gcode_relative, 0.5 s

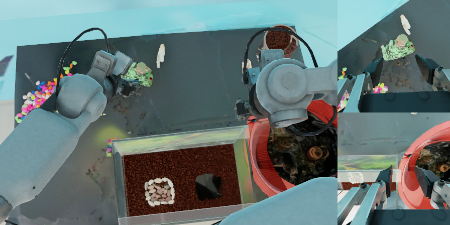R 286 -170 236, 4 -1 -100, -27 -96 0, 40. L 517 49 110, 31 -36 -88, -77 -64 -1, 56. Camera 109 97 1338, 22 -9 -97, -37 -93 0

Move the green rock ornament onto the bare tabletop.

T1 G91 G1 X-43.5 Y18.5 Z-6.0 A0.5 B2.4 C-0.2 S39.8
T2 G91 G1 X11.7 Y-30.3 Z-2.0 A1.6 B1.8 C-3.2 S55.2
